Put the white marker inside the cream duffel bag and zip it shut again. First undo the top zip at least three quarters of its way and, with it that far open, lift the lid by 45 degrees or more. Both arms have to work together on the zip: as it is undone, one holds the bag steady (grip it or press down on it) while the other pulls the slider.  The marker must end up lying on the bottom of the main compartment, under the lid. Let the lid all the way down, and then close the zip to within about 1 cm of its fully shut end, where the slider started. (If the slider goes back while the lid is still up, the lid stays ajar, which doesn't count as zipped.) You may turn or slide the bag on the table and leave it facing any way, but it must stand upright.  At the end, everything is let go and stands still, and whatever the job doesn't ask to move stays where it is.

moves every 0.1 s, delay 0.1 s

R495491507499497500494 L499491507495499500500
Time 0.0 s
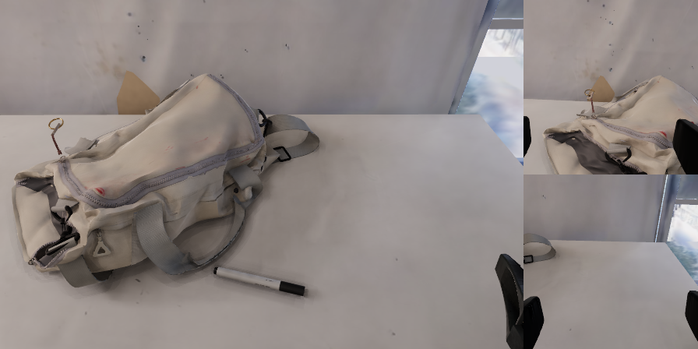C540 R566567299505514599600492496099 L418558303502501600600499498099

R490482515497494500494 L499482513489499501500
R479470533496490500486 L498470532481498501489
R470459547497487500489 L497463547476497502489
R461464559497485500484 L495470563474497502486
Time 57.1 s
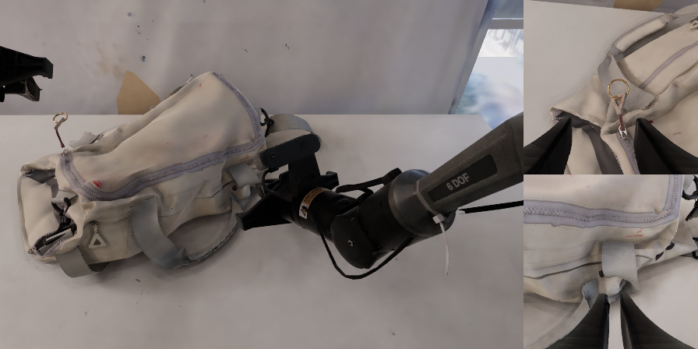C540 R498596356451542577584499554008 L408562371493579561600504507043

done
